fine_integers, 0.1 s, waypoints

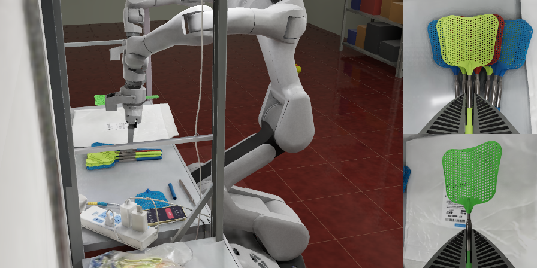R 314 -368 118, 11 23 -97, -6 -97 -24, 7. L 377 -4 45, 10 -4 -99, -17 -98 3, 10. Base. Camera 582 1670 822, -25 -88 -40, -96 27 0
31410,-36786,11779,-28971,997,-1526,660,37742,-361,4549,30899,-2664,1538,1044,0,0,0

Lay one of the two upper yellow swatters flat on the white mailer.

31413,-36737,11813,-28915,984,-1482,0,37815,-340,4234,30899,-2480,1533,1200,0,0,0
